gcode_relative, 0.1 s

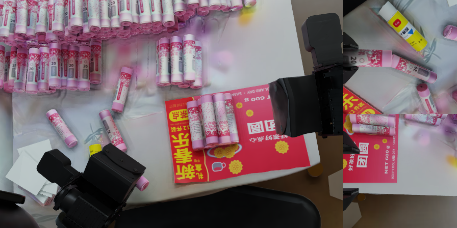R 328 -237 130, 22 24 -95, 19 -96 -20, 50. L 184 126 72, 35 6 -93, 78 -57 25, 24. Camera 141 -197 852, 22 28 -94, 6 -96 -27

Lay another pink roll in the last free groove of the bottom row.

T1 G91 G1 X0.0 Y0.0 Z0.0 A0.0 B0.0 C0.0 S49.7
T2 G91 G1 X9.9 Y-13.0 Z-4.3 A-0.9 B-0.5 C-3.4 S12.7
